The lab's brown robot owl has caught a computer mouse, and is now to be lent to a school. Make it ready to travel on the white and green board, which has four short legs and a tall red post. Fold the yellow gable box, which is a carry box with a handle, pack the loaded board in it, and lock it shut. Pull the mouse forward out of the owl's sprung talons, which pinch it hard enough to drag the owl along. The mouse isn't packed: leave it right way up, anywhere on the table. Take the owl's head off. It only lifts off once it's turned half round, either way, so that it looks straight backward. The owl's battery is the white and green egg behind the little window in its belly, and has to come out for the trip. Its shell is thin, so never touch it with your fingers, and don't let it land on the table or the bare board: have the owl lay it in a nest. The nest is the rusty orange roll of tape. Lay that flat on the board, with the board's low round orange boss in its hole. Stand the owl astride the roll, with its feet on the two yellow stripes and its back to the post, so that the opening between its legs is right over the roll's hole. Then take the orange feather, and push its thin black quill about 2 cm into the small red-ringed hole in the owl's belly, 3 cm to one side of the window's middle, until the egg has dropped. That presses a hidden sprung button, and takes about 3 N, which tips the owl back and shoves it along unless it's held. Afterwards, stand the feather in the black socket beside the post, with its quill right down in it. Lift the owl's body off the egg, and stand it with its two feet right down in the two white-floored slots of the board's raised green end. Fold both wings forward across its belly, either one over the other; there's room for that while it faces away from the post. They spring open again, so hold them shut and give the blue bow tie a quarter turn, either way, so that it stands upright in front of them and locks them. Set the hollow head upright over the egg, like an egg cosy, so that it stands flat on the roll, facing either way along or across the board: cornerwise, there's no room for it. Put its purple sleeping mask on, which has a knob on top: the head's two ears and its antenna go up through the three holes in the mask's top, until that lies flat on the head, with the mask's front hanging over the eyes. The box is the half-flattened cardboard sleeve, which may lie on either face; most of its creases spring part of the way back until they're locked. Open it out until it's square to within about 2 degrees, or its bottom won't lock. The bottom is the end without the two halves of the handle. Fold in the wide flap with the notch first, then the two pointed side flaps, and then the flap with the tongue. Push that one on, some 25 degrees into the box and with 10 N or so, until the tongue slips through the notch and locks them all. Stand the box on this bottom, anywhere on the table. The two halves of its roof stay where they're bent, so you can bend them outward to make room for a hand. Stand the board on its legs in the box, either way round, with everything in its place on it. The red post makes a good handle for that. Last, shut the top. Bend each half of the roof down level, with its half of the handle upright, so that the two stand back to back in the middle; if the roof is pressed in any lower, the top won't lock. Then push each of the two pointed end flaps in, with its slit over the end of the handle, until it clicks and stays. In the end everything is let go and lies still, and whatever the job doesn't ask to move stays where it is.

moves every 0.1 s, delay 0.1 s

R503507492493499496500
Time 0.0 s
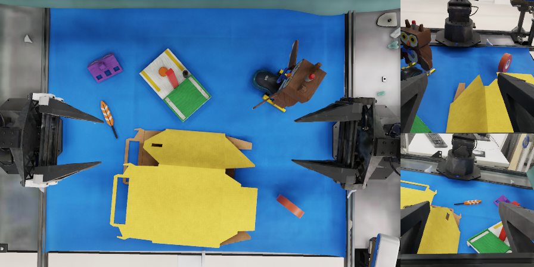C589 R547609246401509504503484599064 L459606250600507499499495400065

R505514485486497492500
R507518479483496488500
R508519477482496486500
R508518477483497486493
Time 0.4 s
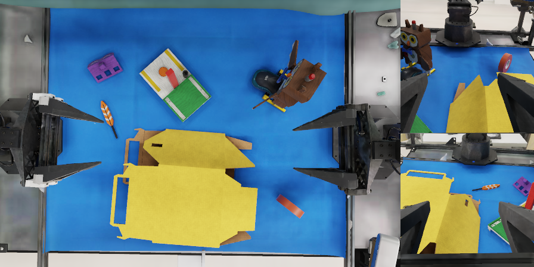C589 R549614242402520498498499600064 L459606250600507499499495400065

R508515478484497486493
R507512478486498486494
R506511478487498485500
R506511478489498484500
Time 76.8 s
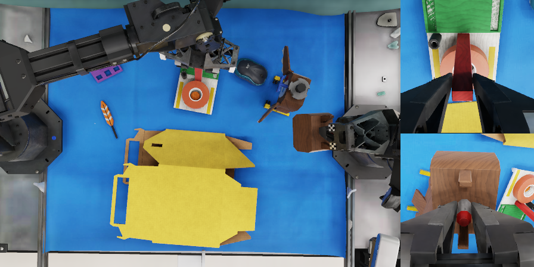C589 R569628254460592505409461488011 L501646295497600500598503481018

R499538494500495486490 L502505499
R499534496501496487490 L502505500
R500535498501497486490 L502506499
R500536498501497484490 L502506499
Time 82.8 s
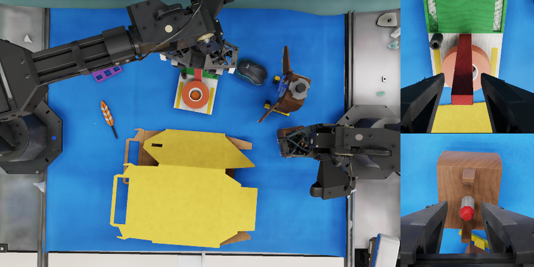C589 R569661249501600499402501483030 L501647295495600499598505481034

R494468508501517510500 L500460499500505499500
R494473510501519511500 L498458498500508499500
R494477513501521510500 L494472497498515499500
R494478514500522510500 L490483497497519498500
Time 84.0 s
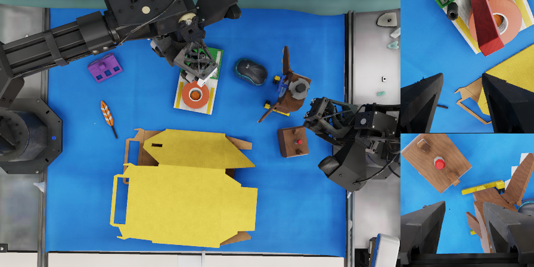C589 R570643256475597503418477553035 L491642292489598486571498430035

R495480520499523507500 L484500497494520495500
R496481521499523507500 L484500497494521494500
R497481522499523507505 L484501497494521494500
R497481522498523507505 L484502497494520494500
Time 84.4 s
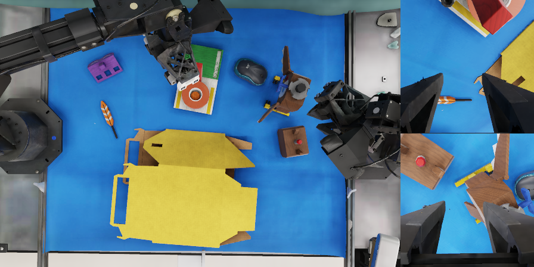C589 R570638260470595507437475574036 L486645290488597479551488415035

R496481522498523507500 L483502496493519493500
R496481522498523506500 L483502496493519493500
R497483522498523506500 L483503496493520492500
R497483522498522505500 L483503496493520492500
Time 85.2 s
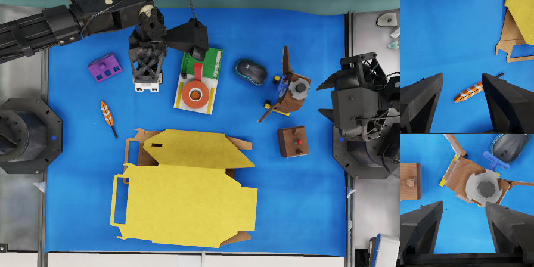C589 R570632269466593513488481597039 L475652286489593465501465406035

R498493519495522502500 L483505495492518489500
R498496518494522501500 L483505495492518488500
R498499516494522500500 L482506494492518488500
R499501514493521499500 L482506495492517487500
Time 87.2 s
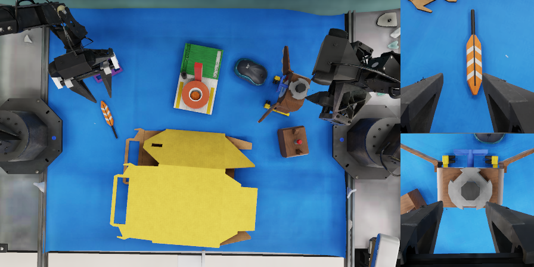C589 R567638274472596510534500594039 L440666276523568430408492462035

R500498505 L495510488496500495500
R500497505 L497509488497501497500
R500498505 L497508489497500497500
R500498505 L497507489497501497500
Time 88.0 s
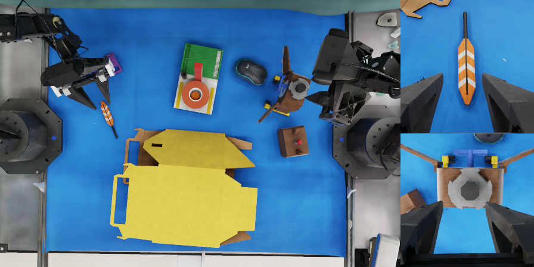C589 R567638275472596510534500594039 L438670272530564429407501462035

R500498505 L498502494
R500498506 L498502495
R500498505 L498502495
R500497505 L498502494
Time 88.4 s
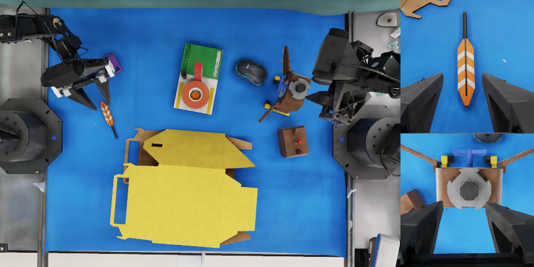C589 R567638275472596510534500594039 L438671272530564429408502462035

R500498504 L498501495
R499497504 L498501495
R499498504 L498501495
R500498504 L497501495
R500498504 L498501495
R499498504 L498501494
R499497504 L498501495
R499497504 L497501495
R499498504 L498501495
R499498504 L498501494
R499497504 L498501495
R500498504 L498501495
R498506504 L500506490
R498513504501501500500 L502511486498499500500
R498515504 L503512484
R498514504 L502510484
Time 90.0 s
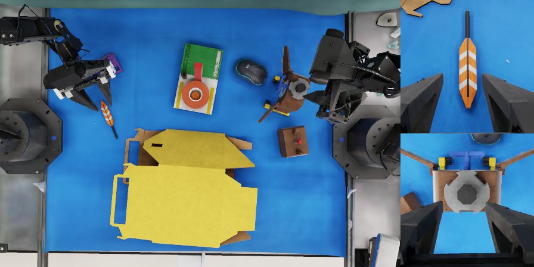C589 R566641276472595511535499594039 L439673271532564430408502460035

R497512504 L502508486
R497511503 L501507486497501501500
R498508502 L500506488
R498506502 L499506488497502500500
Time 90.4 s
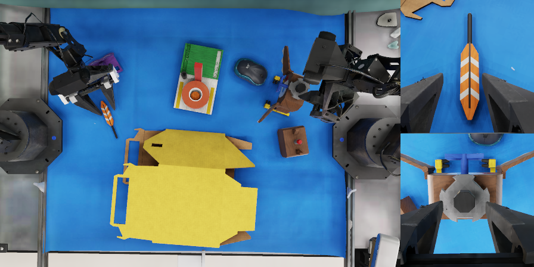C589 R566645276473596511536499593039 L440675268533564430409502459035

R498507502 L500505487
R497508502 L499506486
R498507502 L500505487
R498504501 L498504489
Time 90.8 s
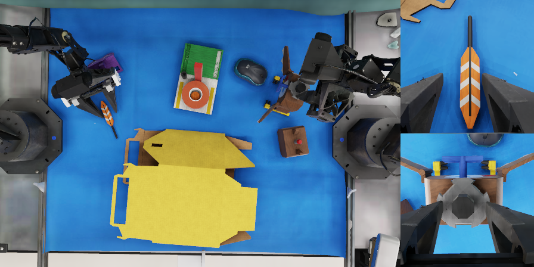C589 R565648277473596511536499593039 L441677267533563430409503459035

L498502491
L497502491
L497502491
L497502491
L497502492
L497502491
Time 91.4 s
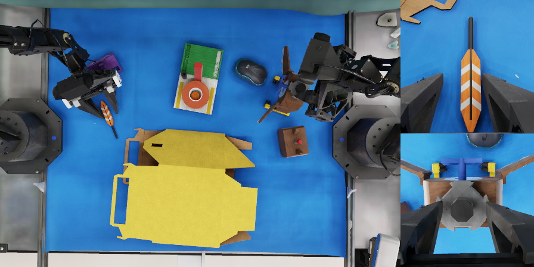C589 R565648277472595512536499593039 L441677266533563430409503459035

L497502493
L497502494
L497502494
L497502494
L497502494
L497502494
L497501495
L497501495
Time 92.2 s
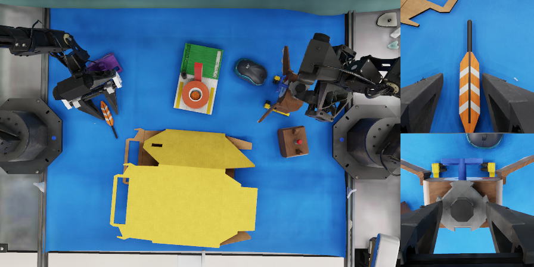C589 R565648277472595512536499593039 L441677265533562429409502459035

L497502495
L498501495
L497501495
L498502496
L498502496
L498501496
L497501495
L497501495
L498502496
L498501496
L496502493
L495503491499502502500
L495504490499502502500
L496503492500502502500
L496503494
L497502497
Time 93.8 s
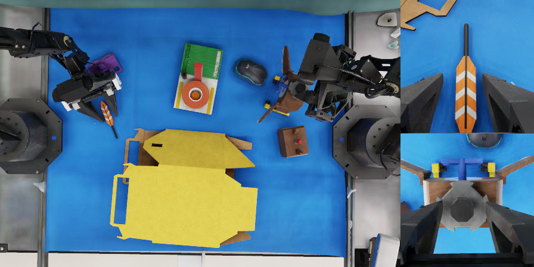C589 R565648277472595512536498593039 L441677264533562429409502459036

L499501500500501501500
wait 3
L498501500
L498501500
hold
L498501500
L498501500
L499502500
L499502500
L498501500
hold
hold
L499501500
L499501500500501501465
L499501500500501501465
L499501501500500500477
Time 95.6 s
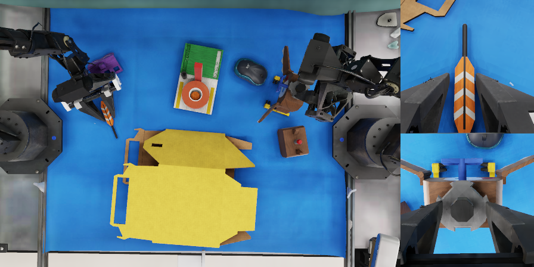C589 R565648277472595512536498593039 L441677264532562428408502460020

L499501500500500500484
L499501500500501501484
L499501499499500501484
L499491500
L499481500
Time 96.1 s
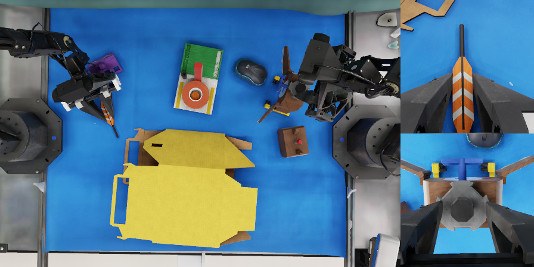C589 R565648277472595512536498593039 L440677264532562428408501460017

L501473501
L501469500
L501479500
L501488500
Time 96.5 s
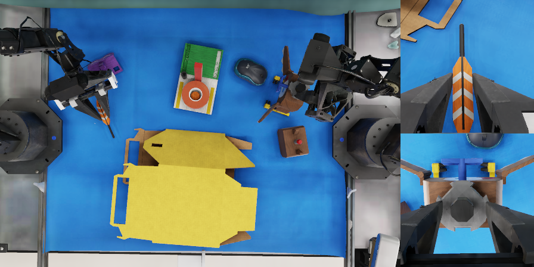C589 R565648277472595512536498593039 L440669264531562428408500460017

L501496501
L502497501
L502497501
L502497501
L502497501
L502497501
L502497501
L502497501
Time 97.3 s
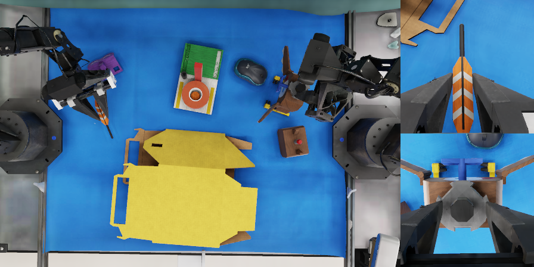C589 R565648277472595512536498593039 L440668264531562428408500461017

L502498501
L501499501
hold
hold
R500500500500501499461 L502485501507499502490
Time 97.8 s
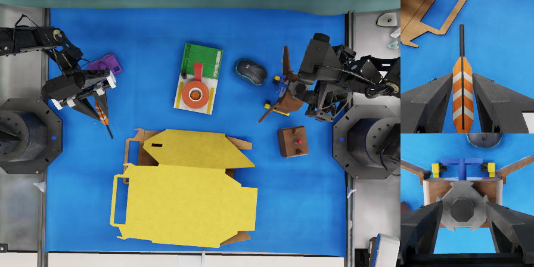C589 R565648277472595512536498593039 L440667264531562428408500460017

R500500500500501500461 L502471501513498504490
R501500500500501500475 L502470500514499504490
R501486501500501500482 L501465497515497505490
R501470501500501500482 L502459498517495506490
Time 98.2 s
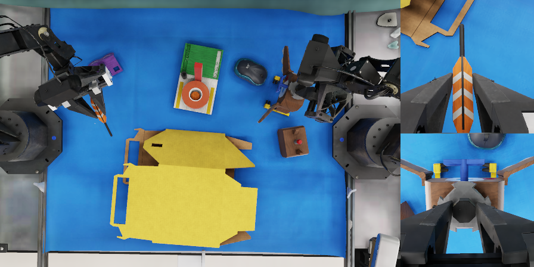C589 R564648277473596512535498594020 L441659264531573438410501457017

R498452501503495503482 L506453498520494505490
R491438504507491509490 L509450499521493505490
R485436504509486510490 L513451498519489505490
R482437503509484509490 L516451498517486505490
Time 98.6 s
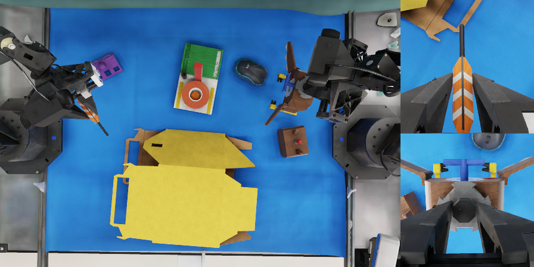C589 R564636276471595511527496596020 L443643263529587460415504448017

R476443503508482507490 L520455497514484504490
R472447500506480505490 L521458497512483504490
R471453498505479504490 L523465496509482504490
R472457497504480503490 L525469496508481504490
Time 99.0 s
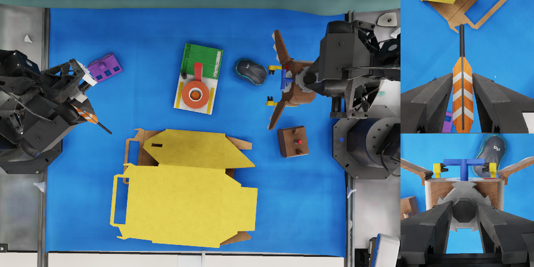C589 R558620276465593511503490599020 L448628261528594480428507431017

R477462494504480503490 L526474495506480503490
R482465490503480502490 L526477495506480502490
R481469490503480502490 L525481495505479501490
R481473492502482502490 L523485496504481500490
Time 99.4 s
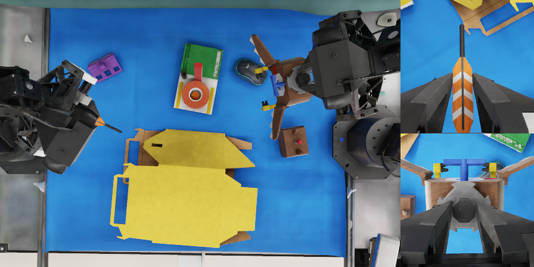C589 R551611274464593504476486596020 L455620259526596494449509415017

R484477495501487502490 L518489498503487499490
R486481498501491502490 L514492499503491499490
R486483499501493502490 L511494500503493499490
R486484499501494503490 L510495499502493499490
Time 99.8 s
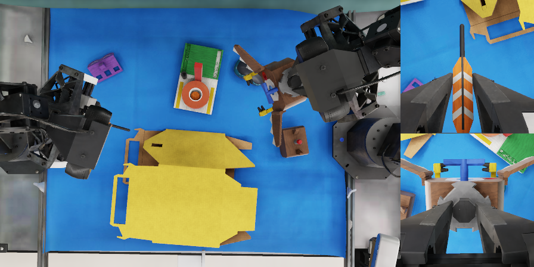C589 R546607273465594499460486590020 L459617258526597501464511407017

R489485499501495503490 L510495500502495498490
R490485500501496503490 L510495500502495498490
R490485500501496503490 L510495500502496498490
R491485500500496503490 L510495499502496498490
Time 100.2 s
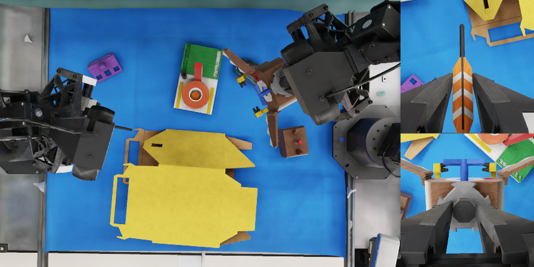C589 R542606273467594497453486587020 L460616257525597504471511405017

R492485500500497503490 L509495500502496498490
R494485500500498504490 L508496500501498498490
R497487500501499504490 L508497501
R499487499501500504490 L508497502
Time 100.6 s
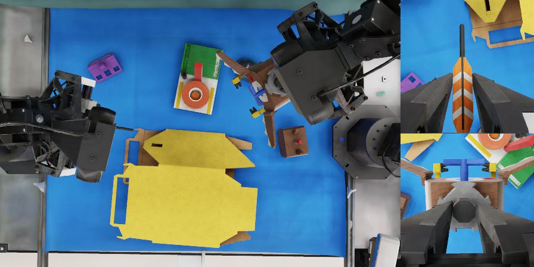C589 R540605273467594495449487585020 L460616257525597506475512404017

R500488500501501504490 L507497502
R499487500501501504490 L508497502
R500487501501501504490 L507497502
R499487500501501504490 L507497502
R499487500501501504490 L508497502
R500487500501501504490 L507497501
R500487501501501504490 L508497501
R500487501501501504490 L508497502
R500487501501501504490 L508497502
R499487501501501504490 L507497502
R500488501501501504490 L507496502
R500487501501501504490 L508497502
R500487501501501504490 L507497502
R499490501501501504490 L507497502
R499493501501501504490 L508497502
R499493501501501504490 L507497502
R501493500500501503490 L507497502
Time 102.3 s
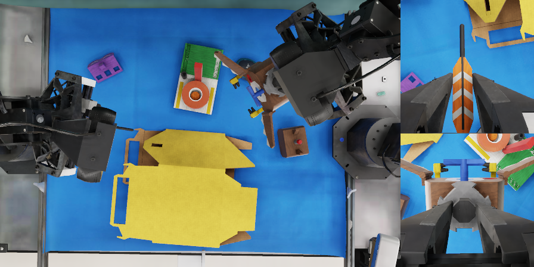C589 R539605273466594495449486585020 L460616257525597506475512404017

R502493499 L508497502
R502492500 L507497502
R502492499 L508497502
R502492500 L507497502
R502492499 L507497501
R502492500 L508497501
R502492500 L507497502
R502492500500501503490 L508497502
R502492500500501503490 L508497502
R501492500500501503490 L507497502
R502492500500501503490 L508497502
R502491500500501503490 L508497502
R501491500500501503490 L507497502
R502492500500502503490 L507497501
R501491500501501503490 L508497502
R502491500501501503490 L507497502
R502491500 L508496502
R502491500500501503490 L507497502
R501492500500501503490 L507497502
R501494500500501503490 L507497502
R501494500500501503490 L507497502
R501493500 L507497502
R501492500500501503490 L506498501
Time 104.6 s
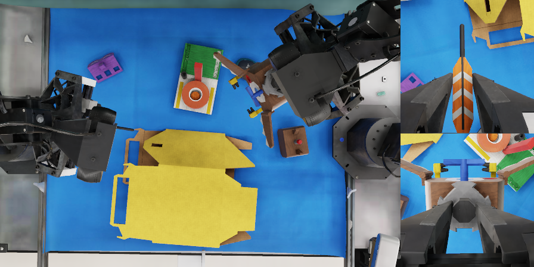C589 R539606273466594495449486585020 L461616257525597506475512404017

R501492500500501503490 L504499501
R501492500500502503490 L503499501
R502492500
R502491500500501503490
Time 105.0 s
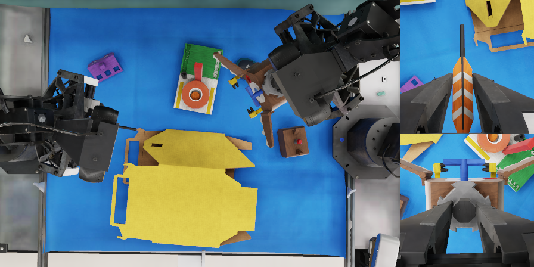C589 R539606273466594495449486585020 L462615257527596506475513404017

R501491500500501503490
R501491500500501503490
R501491500500502503490
R501491500500501503490
R501491500500501503490
R501491500500501503490
R501491500500501503490
R501491500500502503490
R501491500500502503490
R501491500
R501492500
R501493500501501503490
R501494500
R501493500
R502493500
R502493500
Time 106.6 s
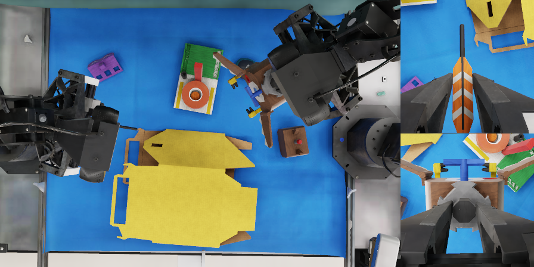C589 R539607273466594495449486585020 L462615257527596506475513404017

R502494500
R502493500
R502493500
R502493500
R502492500
R502493499
R502493500
R502492500
R502493500
R502494499
R502493500
R502493500
R502492500
R489485500501494501490 L501498497501492499490
R476478500501487501490 L503495495502484498490
R477478500501487501490 L503496494502487498490
R472483499500486501490 L502496494502487498490
R466488500500483501490 L502497495502483498490
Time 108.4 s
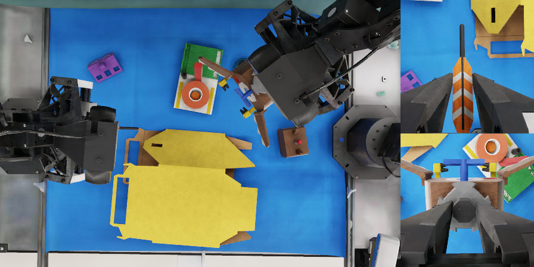C589 R533604273469595491438487577020 L463614256528595512490515402017

R473490500500487501490 L502498497502487498490
R472492499500486502490 L503499495502487498490
R468493500501483502490 L504500496502483497490
R475493499500488502490 L503501497502487498490
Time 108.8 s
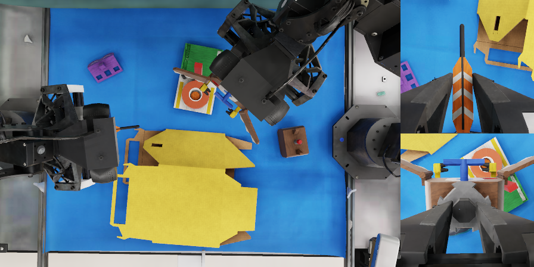C589 R522604274473595485424488564020 L463613255528594519511516402017

R474496499500487501490 L505501496503487497490
R470500500500483501490 L507503497503483497490
R478499500500487502490 L506502498503488498490
R480503499499487501490 L507504497503487497490
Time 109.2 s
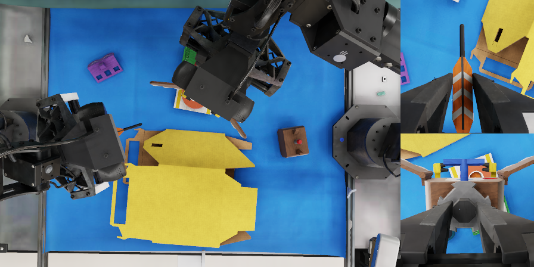C589 R512607275478596480414490550020 L464613253527593526529517406017

R478508499498484500490 L509506498504483496490
R483504499498487501490 L507505498503488497490
R488510499497487499490 L508506498504488497490
R489514500496486498490 L511508499504484496490
